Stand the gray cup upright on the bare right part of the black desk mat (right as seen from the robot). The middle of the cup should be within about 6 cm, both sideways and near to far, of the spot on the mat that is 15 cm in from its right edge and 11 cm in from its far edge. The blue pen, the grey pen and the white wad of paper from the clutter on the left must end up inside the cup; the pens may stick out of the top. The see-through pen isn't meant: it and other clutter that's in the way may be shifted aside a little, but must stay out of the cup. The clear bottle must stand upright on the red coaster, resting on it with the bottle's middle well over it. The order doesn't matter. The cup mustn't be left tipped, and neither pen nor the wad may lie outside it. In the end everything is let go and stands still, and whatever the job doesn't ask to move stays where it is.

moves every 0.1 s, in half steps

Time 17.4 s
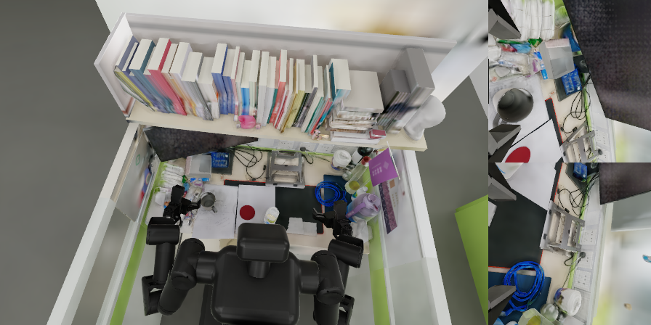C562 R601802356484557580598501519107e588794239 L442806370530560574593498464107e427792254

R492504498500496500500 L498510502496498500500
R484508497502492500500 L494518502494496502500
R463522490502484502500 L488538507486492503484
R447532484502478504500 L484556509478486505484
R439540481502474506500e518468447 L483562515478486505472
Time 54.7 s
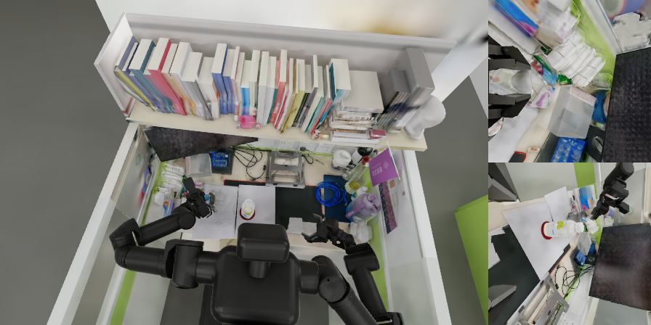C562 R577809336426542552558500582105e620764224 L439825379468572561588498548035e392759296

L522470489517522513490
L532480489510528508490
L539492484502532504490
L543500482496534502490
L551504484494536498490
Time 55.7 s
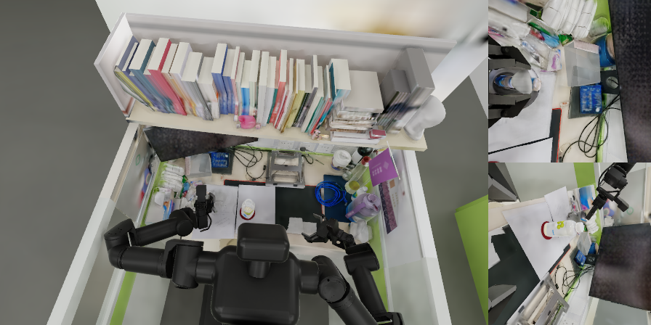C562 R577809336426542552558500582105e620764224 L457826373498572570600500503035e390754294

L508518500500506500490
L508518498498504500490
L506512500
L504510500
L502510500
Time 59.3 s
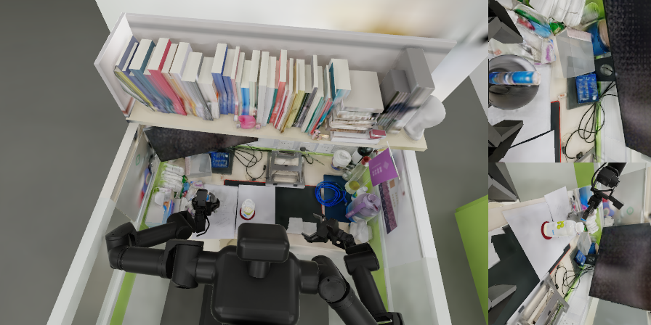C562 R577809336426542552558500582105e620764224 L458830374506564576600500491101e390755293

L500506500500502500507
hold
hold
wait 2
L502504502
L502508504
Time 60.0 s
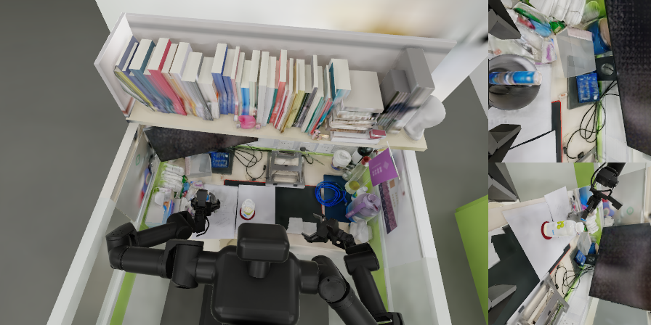C562 R577809336426542552558500582105e620764224 L458831375507564576600500491106e390756293

L502518508
L501526514
L501530514
L501530516
L501522512
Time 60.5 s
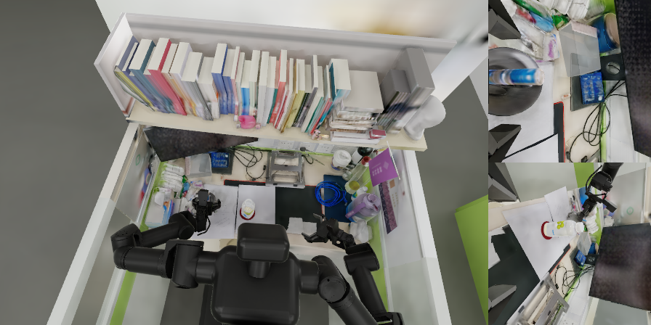C562 R577809336426542552558500582105e620764224 L459838377507565576600500491106e392761293

L500514508
L500504504502500500479
L502500502502500500479
L502500500500500498485
hold
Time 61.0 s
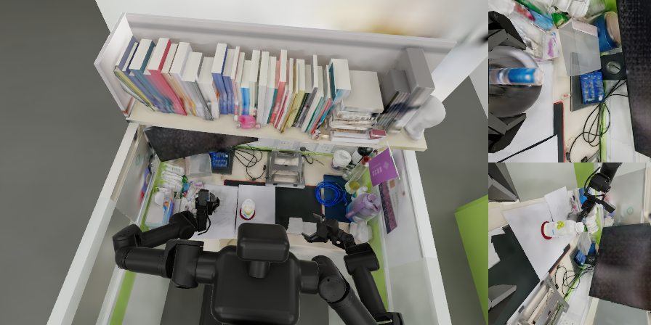C562 R577809336426542552558500582105e620764224 L459839378508564577600499491086e393762293

hold
hold
hold
L498500500500498500460
L498500502500498500460
L500500500500500500460
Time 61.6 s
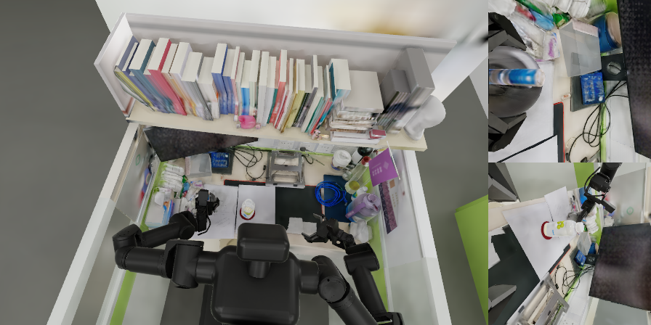C562 R577809336426542552558500582105e620764224 L459839378507564576600499491085e393762293

L500500500500500500460
L500500500500500500460
L502488504
L504478508
L513452521502504500490
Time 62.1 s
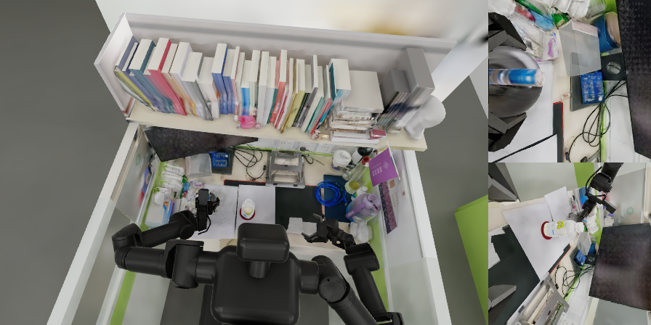C562 R577809336426542552558500582105e620764224 L460837378508565576600499491085e393761294

L519432531502506500490
L540428542504508500490
L558434545504510500490
L570454541504510498490
L570472539504510498490
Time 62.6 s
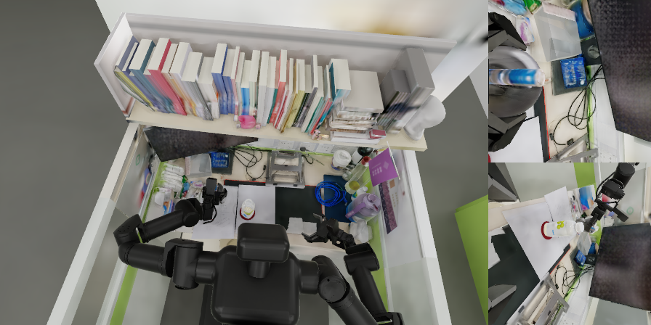C562 R577809336426542552558500582105e620764224 L472824387513565575599500483085e396763301

L566486533502508500490
L566488533502508500490e543546528
L570490531502508498490e547546528
L568488533502508498490
L539490522
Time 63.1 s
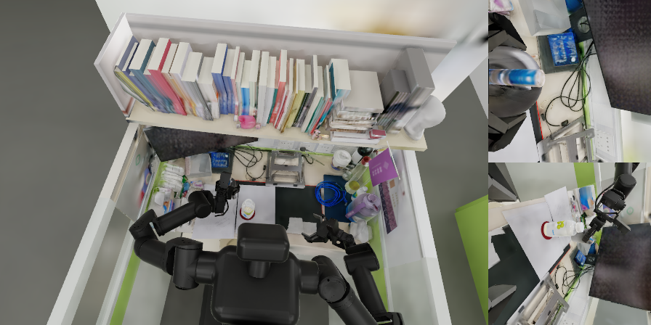C562 R577809336426542552558500582105e620764224 L488823394519564574597499476085e407773309

L541490522502504500490
L555494525500506500490
L572490531502510498490
L541492522502506500490
L545492514502506500490e535516516
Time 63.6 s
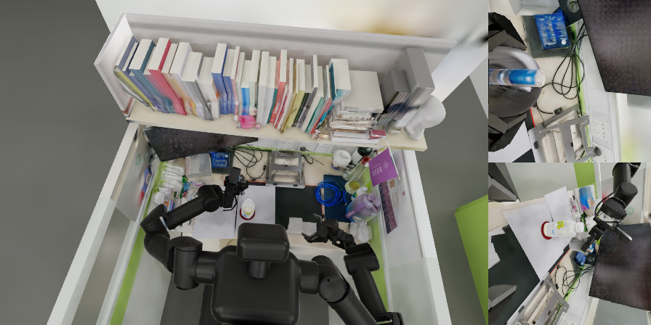C562 R577809336426542552558500582105e620764224 L500822399523564573595500470085e416777316

L561494515502510500490e545520522
L573490517502512498490
L569492511502514500490
L572494501500516500490
L572494497500518500490
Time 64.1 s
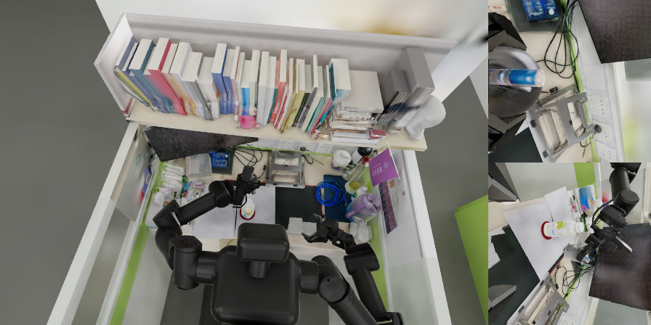C562 R577809336426542552558500582105e620764224 L518822400532565569591499458085e427780322

L572492495502518500490
L572494491502518500490e543510514
L575496484502520500490e545510512
L544494492502512498490
L544496492500512500490
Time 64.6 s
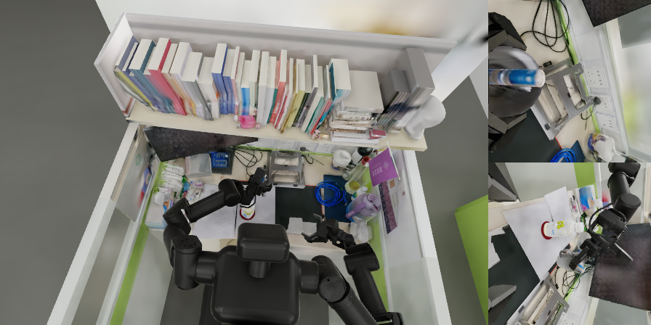C562 R577809336426542552558500582105e620764224 L534822397542564564584499445085e436781325

L558498489500514502490
L575496482502518500490
L544498490502512500490
L541502488502510500490
L557506483502512500490
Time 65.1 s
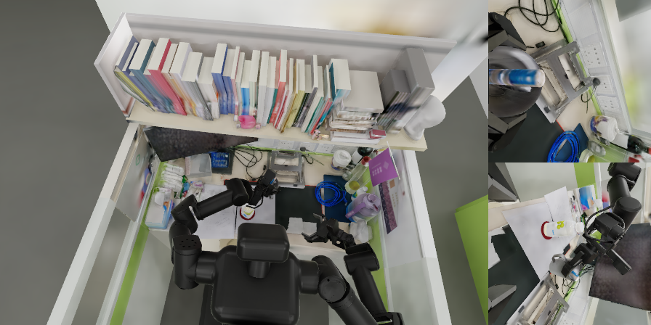C562 R577809336426542552558500582106e620764224 L547823393549564559577500436085e444781328

L573508475500516498490
L541502488500510500490
L539504488502508500490
L555510481502512500490e540506500
L571514471500514500490
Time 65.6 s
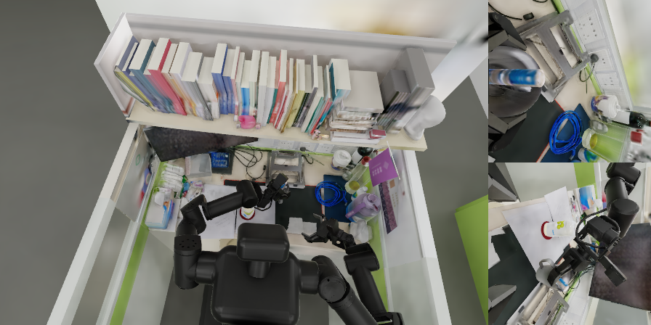C562 R577809336426542552558500582106e620764224 L561826388555564553569500428085e453781330

L541508482500508500490
L539512484500508500490
L549518486502510500490
L559518477502512498490
L535510486502506500490
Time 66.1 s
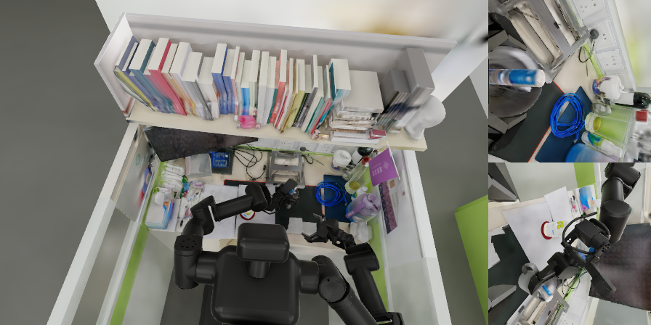C562 R577809336426542552558500582106e620764224 L573830383560564548563499422085e462782329

L526512493500504500490
L526514495
L524516493502504500490
L520512493e514490507
L516512495e512490509
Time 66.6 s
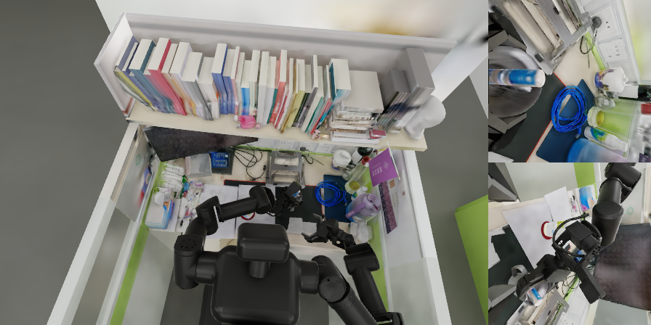C562 R577809336426542552558500582106e620764224 L578835381561564546561499421085e466781329

L512504501
L510504500
L508504500500502500490
L508506500
L506504502
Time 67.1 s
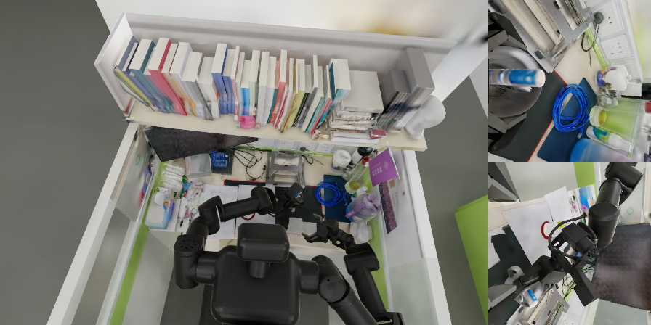C562 R577809336426542552558500582106e620764224 L580837381561565546560500420085e468781330

L506504502
L506502500
L504500500
L504498500e498492508
L504496500e498492508
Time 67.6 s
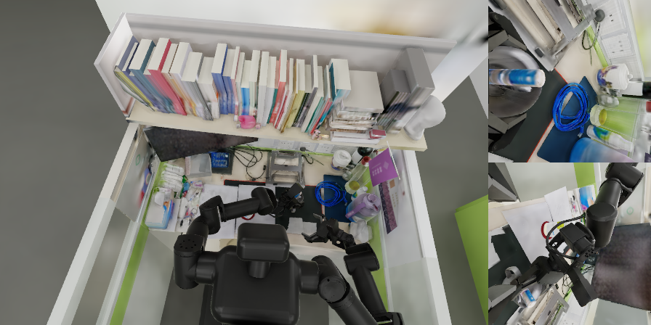C562 R577809336426542552558500582106e620764224 L581838380561565546560499420085e469780330

L500496504
L500496504
hold
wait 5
L500502500
L500506500
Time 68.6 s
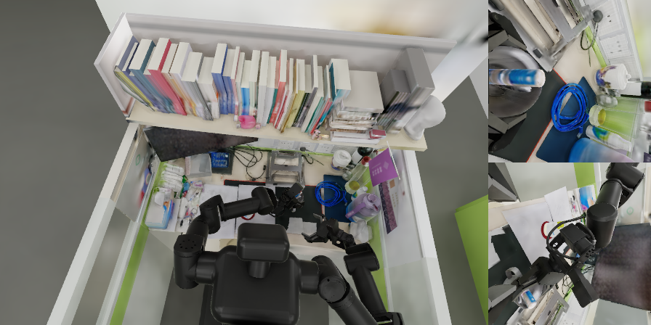C562 R577809336426542552558500582106e620764224 L581838381561564546560500420085e469780330

L498506500
hold
L500502498500500500523
L500502498500502500523
L500502498500502500520
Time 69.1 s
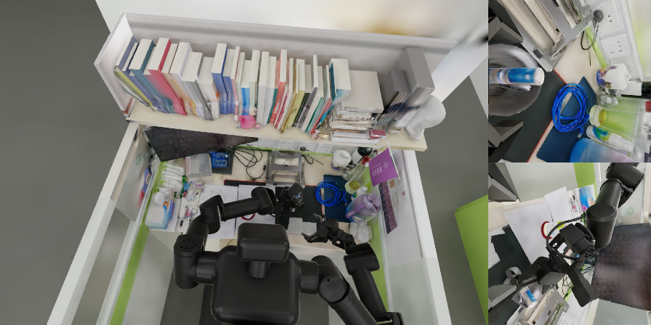C562 R577809336426542552558500582106e620764224 L581838381562564546560500420103e469780330

L500502498500500500507
hold
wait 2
L498490496
L494480494
L484460491
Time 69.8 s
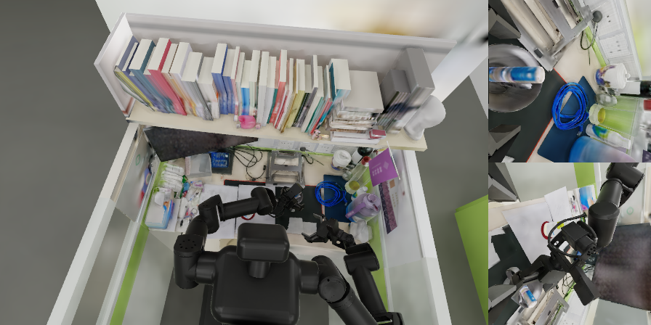C562 R577809336426542552558500582106e620764224 L580836379561564546560500420107e467780331

L477440487
L479418487
L481406489
L488408495
L494418500
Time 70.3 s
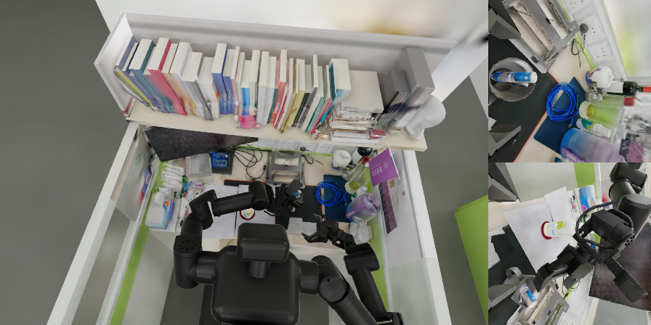C562 R577809336426542552558500582106e620764224 L575816376561565546560500420107e460777334

L496442502
L498462504
L498484502
L498494502
hold
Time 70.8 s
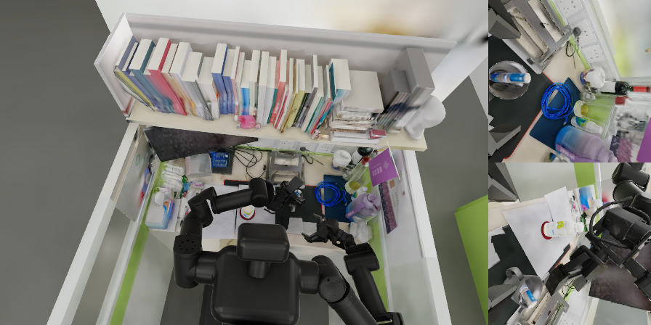C562 R577809336426542552558500582106e620764224 L575810376562564546560500420107e460775336

hold
hold
hold
hold
hold
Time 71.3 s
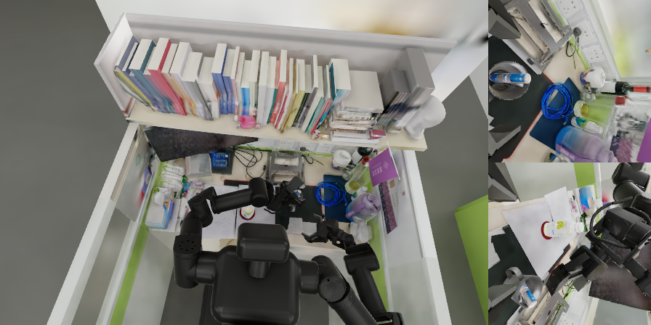C562 R577809336426542552558500582106e620764224 L574810376562564546560500420107e460775336

hold
hold
hold
hold
hold
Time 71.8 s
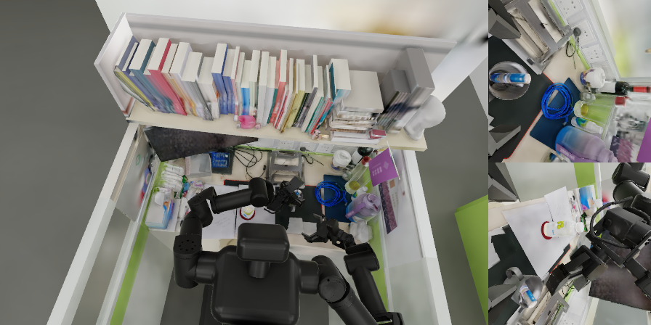C562 R577809336426542552558500582106e620764224 L574810376562564546560500420107e460775336

done
